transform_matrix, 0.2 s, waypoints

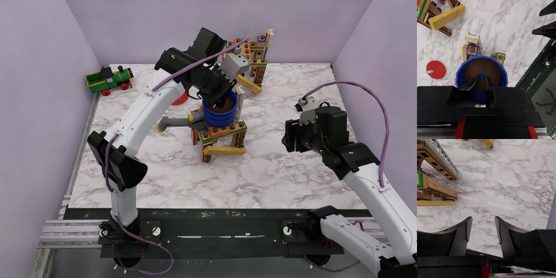R 267 -234 176, 73 19 -65, 26 -97 1, 58. L 345 5 269, 31 -55 -77, -86 -51 2, 14. Camera -107 49 848, 48 -1 -88, -1 -100 0
right matrix: 0.629 0.258 0.734 0.267 0.175 -0.966 0.189 -0.234 0.758 0.009 -0.653 0.176; gripper: 0.058
left matrix: 0.406 -0.859 0.313 0.345 -0.659 -0.512 -0.551 0.005 0.633 0.017 -0.774 0.269; gripper: 0.014

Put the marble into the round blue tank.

right matrix: 0.632 0.260 0.730 0.267 0.177 -0.966 0.190 -0.234 0.754 0.009 -0.656 0.175; gripper: 0.059
left matrix: 0.381 -0.859 0.341 0.347 -0.648 -0.511 -0.565 -0.001 0.660 -0.005 -0.751 0.269; gripper: 0.000
